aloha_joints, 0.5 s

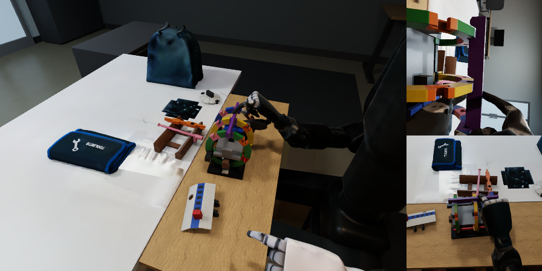R joints -9 7 25 -2 -93 8 -31, 439 21 159, 92 35 -19, 18 7 98, 20, tips 9 93 176, 9 134 187, -6 89 119, -24 94 123, -44 99 121. L joints 28 63 -15 -36 10 19 52, 298 365 148, 79 -37 -49, 61 39 69, 37, tips -14 98 176, -12 157 180, 3 103 116, 23 104 115, 41 111 118. Camera 312 608 570, 28 -72 -63, -93 -36 0
[0.493, 1.108, -0.270, -0.622, 0.177, 0.331, 0.912, 0.42, -0.014, 0.098, 0.176, -0.012, 0.157, 0.180, 0.003, 0.103, 0.116, 0.023, 0.104, 0.115, 0.041, 0.111, 0.118, -0.160, 0.123, 0.434, -0.031, -1.615, 0.146, -0.548, 0.24, 0.009, 0.093, 0.176, 0.009, 0.134, 0.187, -0.006, 0.089, 0.119, -0.024, 0.094, 0.123, -0.044, 0.099, 0.121]

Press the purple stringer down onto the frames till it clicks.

[0.493, 1.108, -0.270, -0.622, 0.177, 0.331, 0.912, 0.47, -0.014, 0.098, 0.176, -0.012, 0.157, 0.180, 0.003, 0.103, 0.116, 0.023, 0.104, 0.115, 0.041, 0.111, 0.118, -0.163, 0.116, 0.432, -0.005, -1.611, 0.143, -0.575, 0.00, 0.009, 0.093, 0.176, 0.009, 0.134, 0.187, -0.006, 0.089, 0.119, -0.024, 0.094, 0.123, -0.044, 0.099, 0.121]
